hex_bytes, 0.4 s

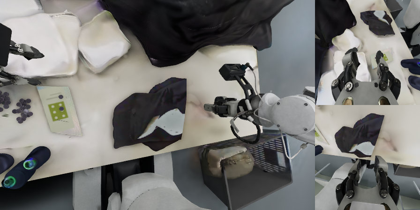R 356 494 -10, -22 98 6, 97 21 13, 40. L -129 508 81, 86 50 -8, -9 0 -100, 50. Camera 717, 33 94 -1, 94 -33 0

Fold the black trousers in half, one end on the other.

done
